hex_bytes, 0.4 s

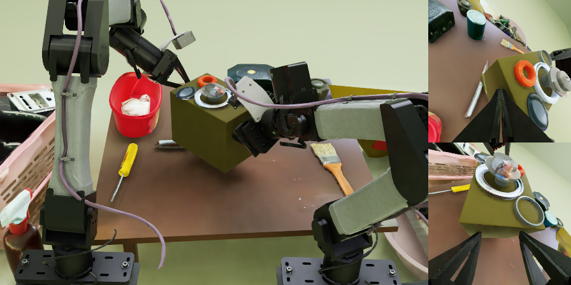R 69 610 940, -45 53 72, 66 -34 67, 60. L -59 592 1075, 77 63 -4, 32 -43 -84, 1. Camera 766, 0 57 82, 100 0 0

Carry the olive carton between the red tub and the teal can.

8BD8D386C8F289772B56A8547517E48A488A77AFBC
